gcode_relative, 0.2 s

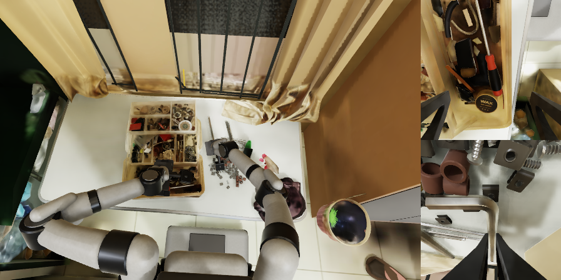R 544 -11 25, 45 9 -89, -23 97 -2, 8. L 307 180 204, 1 0 -100, -100 0 -1, 89. Camera 63 1 1220, 39 1 -92, 6 -100 1

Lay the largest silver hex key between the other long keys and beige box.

T1 G91 G1 X0.5 Y0.5 Z-5.3 A0.1 B-0.1 C0.0 S0.0
